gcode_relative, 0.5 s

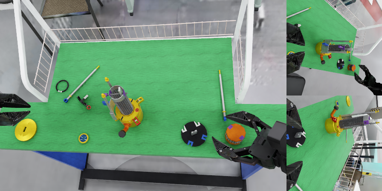R 389 -261 114, 47 77 -42, 85 -53 -1, 70. L 365 230 262, 26 -72 -64, -94 -33 0, 15. Camera 160 -200 874, 38 19 -91, 10 -98 -16

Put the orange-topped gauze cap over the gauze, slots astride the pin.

T1 G91 G1 X-10.8 Y-45.0 Z-22.1 A-2.5 B1.0 C-7.0 S70.7
T2 G91 G1 X0.0 Y0.0 Z0.0 A0.0 B0.0 C0.0 S15.9
